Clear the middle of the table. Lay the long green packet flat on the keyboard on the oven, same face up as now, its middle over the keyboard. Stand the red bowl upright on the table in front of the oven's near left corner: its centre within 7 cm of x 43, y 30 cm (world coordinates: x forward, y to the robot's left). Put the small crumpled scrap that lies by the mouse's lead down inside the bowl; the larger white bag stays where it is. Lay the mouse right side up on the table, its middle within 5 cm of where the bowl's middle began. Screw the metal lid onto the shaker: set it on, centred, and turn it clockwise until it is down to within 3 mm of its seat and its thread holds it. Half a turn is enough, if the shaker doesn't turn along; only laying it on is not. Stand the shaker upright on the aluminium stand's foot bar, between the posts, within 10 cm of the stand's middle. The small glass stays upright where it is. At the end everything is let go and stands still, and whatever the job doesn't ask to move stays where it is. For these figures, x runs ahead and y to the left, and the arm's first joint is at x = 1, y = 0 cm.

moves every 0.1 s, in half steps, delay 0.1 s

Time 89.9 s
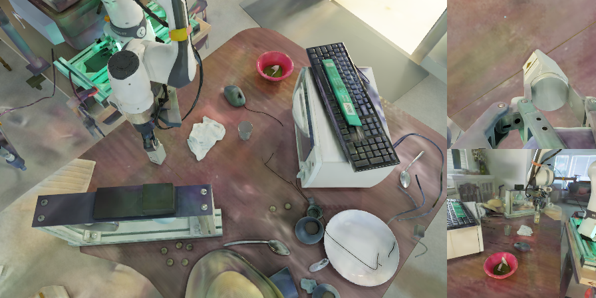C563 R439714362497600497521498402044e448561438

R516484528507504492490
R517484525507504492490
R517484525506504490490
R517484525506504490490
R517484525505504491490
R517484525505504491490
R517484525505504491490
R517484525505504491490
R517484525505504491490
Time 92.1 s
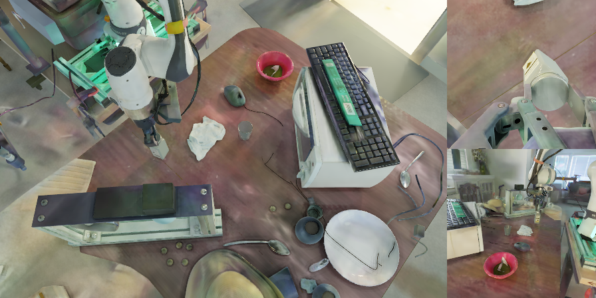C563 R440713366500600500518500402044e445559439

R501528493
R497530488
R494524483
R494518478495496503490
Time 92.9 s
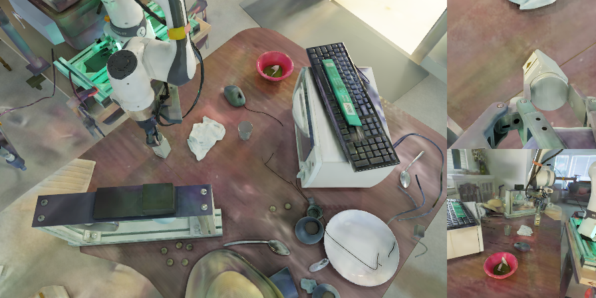C563 R441716368501600501518501402050e446560438

R499510479496498502533
R498510481496498502524
R498510481496498502514
R497510484497498504505
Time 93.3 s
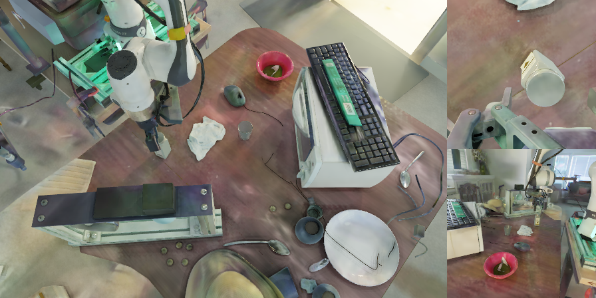C563 R441716368501600501518501402085e446560437

R496508487
R497508488
R497508488
R497508488
R497508488
R497508488
R497508488
R497508490497508508500
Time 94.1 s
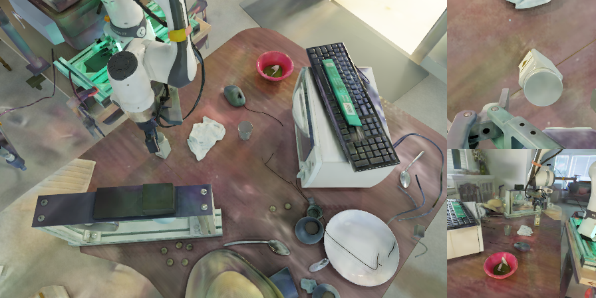C563 R441716367501600500518500402088e447561437

R497506493497516512500
R498504496497530521500
R499502498499540529500
R498500501500548538500
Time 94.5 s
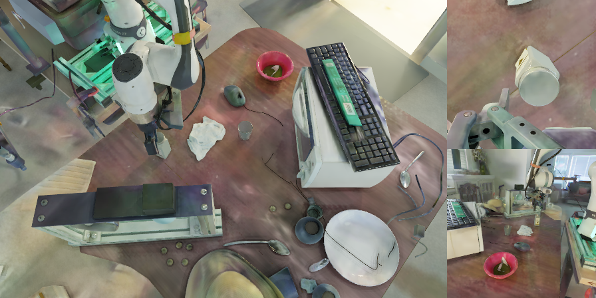C563 R440717366496600499510500400088e452563438

R496500502502554541500
R493500499505556544500
R488498494506556546500
R485500492508550545500
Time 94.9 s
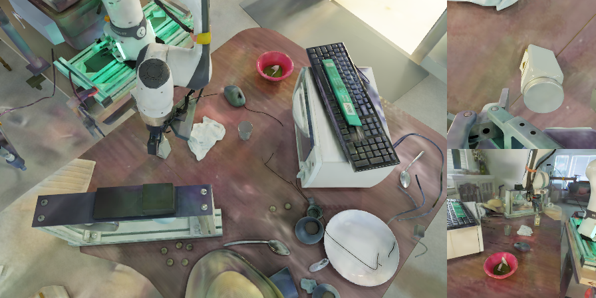C563 R442718367480598505484502401088e464570443

R481502489508542545500
R482512491510530544500
R482522491511520546500
R486530493513510545500
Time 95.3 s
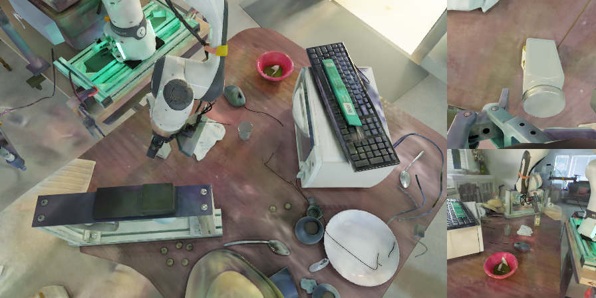C563 R441721367465592515465502406088e476581445

R488538494513506545500
R489534492511504537500
R489524490508504531500
R490508489506504522500
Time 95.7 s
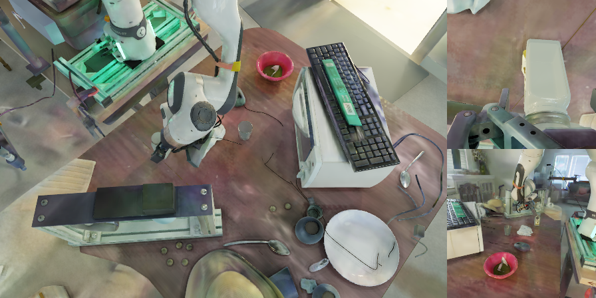C563 R440727368449583522463501407088e484594444

R495496489502504514500
R498486492502504508500
R500482496501506506500
R502482499500506504500
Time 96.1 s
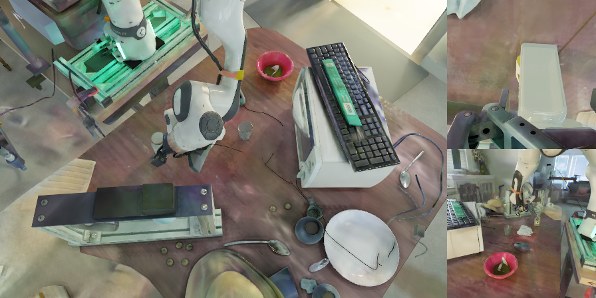C563 R439730367444580522463501407088e487600443

R502482499500506504500
R500482500500504504500
R500482500502504504500
R500482500502504504500
R500482500502504504500
R501482502502504504500
R501482502502504504500
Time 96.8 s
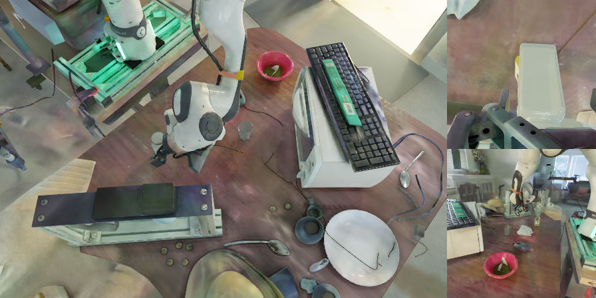C563 R439729366444580523463500407088e486600443

R503484501
R503486501
R503486501
R505488502
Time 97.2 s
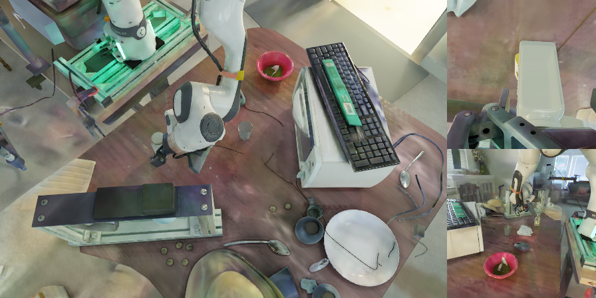C563 R439729366443579523463500407088e486600443

R505488502
R504490503
R502492504
R502494504
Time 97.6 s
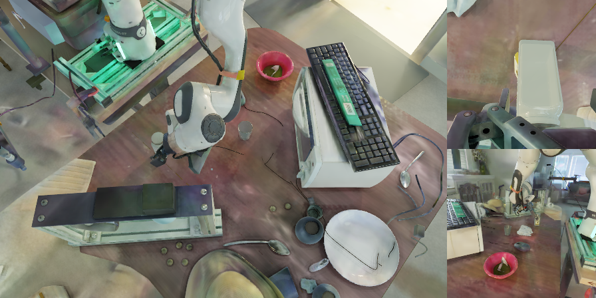C563 R439728366443579524462500408088e486600442

R502494504
R502494504
R502494504
R502494504
R502494504
R501496502
hold
R497500504
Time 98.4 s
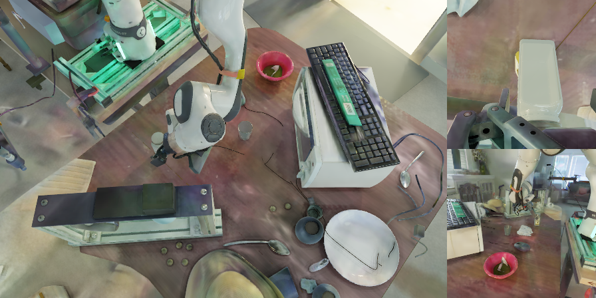C563 R440727366443579524461500408088e486599442

R497500504
R495502504
R497502504
R496502511
R498502519
R500502522
R500502527
R502502523498500501460
